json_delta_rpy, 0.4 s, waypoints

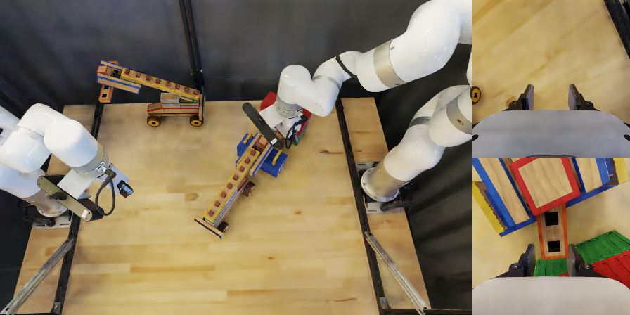R 165 -221 88, 0 0 -100, 86 51 0, 41. L -34 269 183, 1 0 -100, 58 82 0, 48. Camera -350 -63 988, 44 0 -90, -4 -100 -2

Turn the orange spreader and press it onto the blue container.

{"right": {"position": {"x": -35.4, "y": -11.8, "z": -0.2}, "rotation": {"roll": -0.1, "pitch": 0.1, "yaw": -24.0}, "grip": 0.45}, "left": {"position": {"x": -0.1, "y": 0.0, "z": 0.0}, "grip": 0.56}}
